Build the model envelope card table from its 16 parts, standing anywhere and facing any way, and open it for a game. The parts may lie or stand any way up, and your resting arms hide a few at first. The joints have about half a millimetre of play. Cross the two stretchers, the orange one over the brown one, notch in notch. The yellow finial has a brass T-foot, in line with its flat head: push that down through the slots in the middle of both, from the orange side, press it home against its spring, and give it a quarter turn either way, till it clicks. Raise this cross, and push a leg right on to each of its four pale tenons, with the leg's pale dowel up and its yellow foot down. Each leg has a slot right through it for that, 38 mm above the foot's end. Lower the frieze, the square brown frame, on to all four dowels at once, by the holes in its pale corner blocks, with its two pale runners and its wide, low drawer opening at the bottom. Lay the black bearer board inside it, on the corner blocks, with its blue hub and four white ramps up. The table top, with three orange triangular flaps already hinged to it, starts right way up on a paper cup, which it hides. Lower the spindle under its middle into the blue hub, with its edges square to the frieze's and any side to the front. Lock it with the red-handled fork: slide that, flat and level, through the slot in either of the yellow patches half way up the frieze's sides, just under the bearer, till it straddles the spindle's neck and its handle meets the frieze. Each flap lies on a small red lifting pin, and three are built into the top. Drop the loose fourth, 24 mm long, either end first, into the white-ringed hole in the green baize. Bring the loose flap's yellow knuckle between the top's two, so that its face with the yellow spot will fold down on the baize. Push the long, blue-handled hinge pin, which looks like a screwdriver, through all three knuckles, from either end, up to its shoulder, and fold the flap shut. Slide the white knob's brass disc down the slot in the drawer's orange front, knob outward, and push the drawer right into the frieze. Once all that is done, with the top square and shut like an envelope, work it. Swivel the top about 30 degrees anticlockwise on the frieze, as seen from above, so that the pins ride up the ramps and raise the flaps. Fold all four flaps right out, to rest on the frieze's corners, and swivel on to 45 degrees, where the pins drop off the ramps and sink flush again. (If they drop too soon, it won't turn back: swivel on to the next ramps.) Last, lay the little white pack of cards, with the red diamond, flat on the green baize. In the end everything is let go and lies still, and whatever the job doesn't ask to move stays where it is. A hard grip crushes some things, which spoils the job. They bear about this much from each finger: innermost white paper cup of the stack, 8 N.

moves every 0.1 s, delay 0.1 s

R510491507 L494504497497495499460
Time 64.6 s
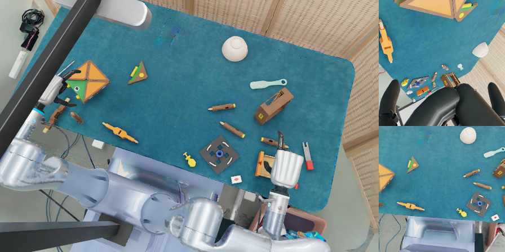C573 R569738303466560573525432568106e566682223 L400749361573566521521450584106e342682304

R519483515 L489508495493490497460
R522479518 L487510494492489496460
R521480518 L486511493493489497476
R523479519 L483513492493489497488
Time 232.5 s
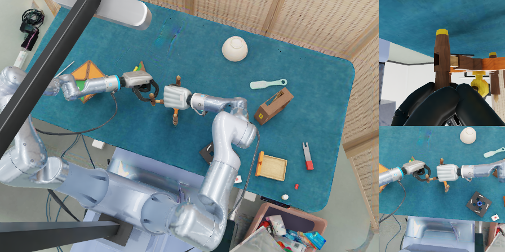C573 R489776364500598518400499502014e532687303 L465779364557553437573501568016e378691340

L506500499
L505500499
L503500499
hold
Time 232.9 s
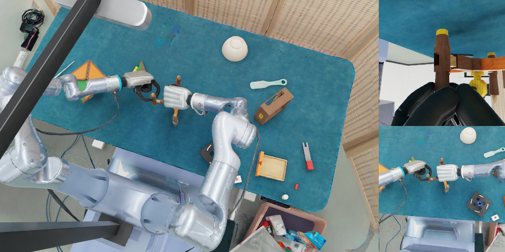C573 R489776364500598518400499502014e532687303 L466780364557553437573501568016e378692341

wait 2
L503500499
L506500499
L508500499
L506500499
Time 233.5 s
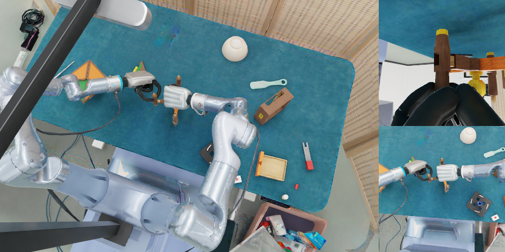C573 R489776364500598518400499502014e532687303 L468780364557553437573501568016e378692341

L505500499
L506500499
L505500499
L502500499
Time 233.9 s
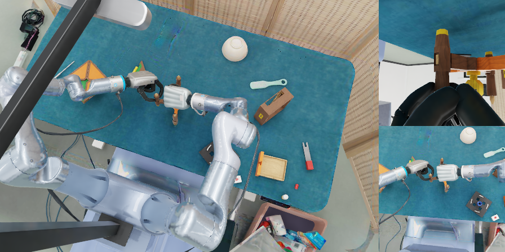C573 R489776364500598518400499502015e532687303 L470780364557553437573501568016e379693341

hold
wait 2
L500500500500500500522
L500500500500500500522
L500500500500500500515
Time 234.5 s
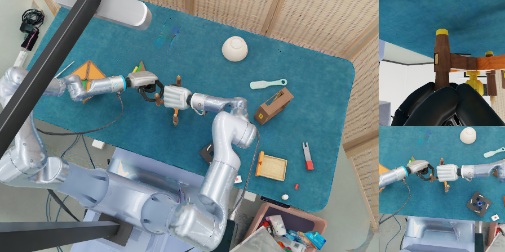C573 R489776364500598518400499502015e532687303 L470780364557553437573501568026e379693341

L500500500500500500505
hold
hold
hold
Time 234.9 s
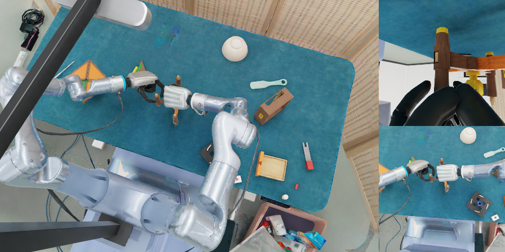C573 R489776364500598518400499502015e532687303 L470780364557553437573501568028e379692341

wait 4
L494494506500500500506
L488489513500500500506
L486485525503500501505
L488484530504501502500
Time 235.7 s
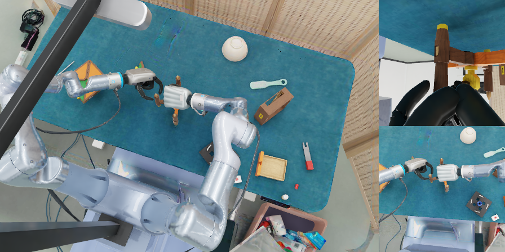C573 R489776364500598518400499502015e532687303 L467776368558552438572502569031e380689342

L493488522503501502500
L505494521504502503500
L515497525504501503500
L518496528505501503500
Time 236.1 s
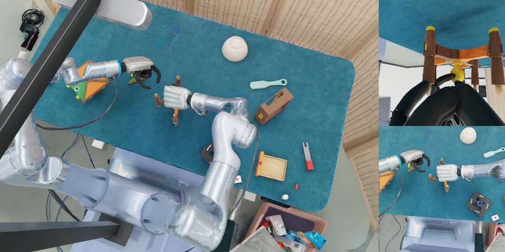C573 R489776364500598518400499502015e532687303 L468772379556557440573500568032e386685344

L521500523504501504500
L523504519504501504500
L523504515504501504500
L516504511503501503500
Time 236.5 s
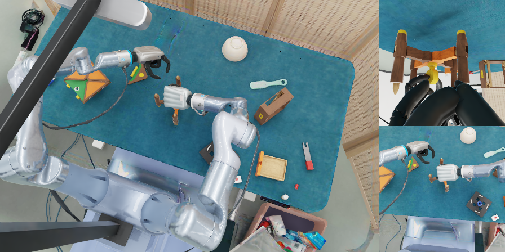C573 R489776364500598518400499502015e532687303 L477772388553562443573500568032e395686346

L513506505
L510509500502501502500
L509509497
L508505499
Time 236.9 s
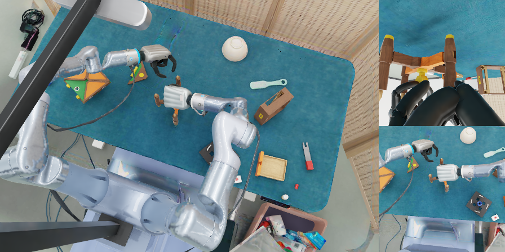C573 R489776364500598518400499502015e532687303 L481775389551565444574500567032e400688346

L507504500
L506504500
L506504500501499501500
L506504500
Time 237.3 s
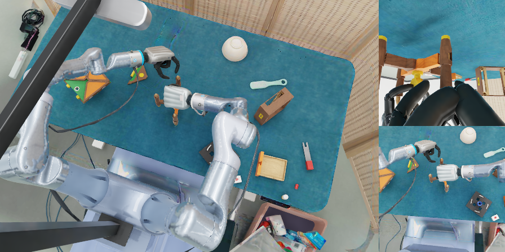C573 R489776364500598518400499502015e532687303 L484777388550566445574500567032e402690346

L505502499
L502502500
hold
hold
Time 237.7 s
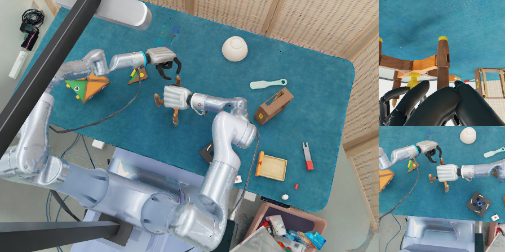C573 R489776364500598518400499502015e532687303 L485777388551566445574500568032e403691345

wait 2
L504505497
L507508493
L507509491
L503506495
